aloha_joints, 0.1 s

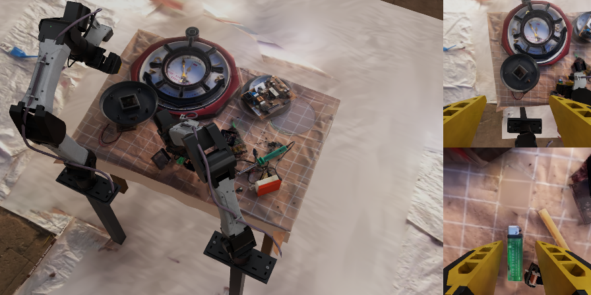R joints 58 116 72 -30 18 48, 260 50 17, 39 6 -92, 13 -99 -1, 48. L joints 14 76 97 -84 6 11, 267 328 318, 46 1 -89, 3 -100 1, 94. Camera -401 -417 1281, 48 24 -84, 45 -90 0
[0.241, 1.329, 1.694, -1.474, 0.108, 0.188, 1.00, 1.015, 2.028, 1.260, -0.532, 0.313, 0.844, 0.51]

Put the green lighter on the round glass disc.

[0.241, 1.329, 1.694, -1.474, 0.108, 0.188, 1.00, 1.018, 2.064, 1.295, -0.529, 0.327, 0.852, 0.51]
